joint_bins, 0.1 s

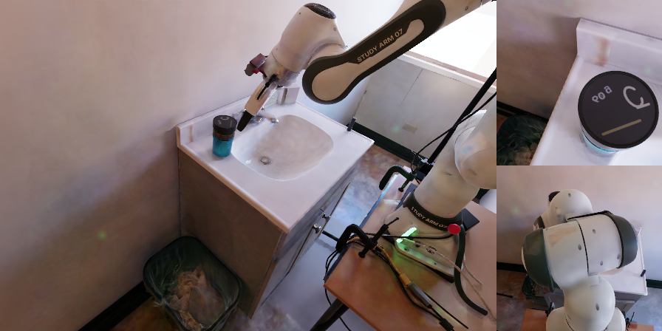R joints 9 -3 12 -141 -6 161 52, 529 196 160, 34 11 -94, 32 -95 0, 79. Camera 126 742 575, 42 -62 -66, -74 -65 14

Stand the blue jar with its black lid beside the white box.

128 128 128 128 129 128 127 254
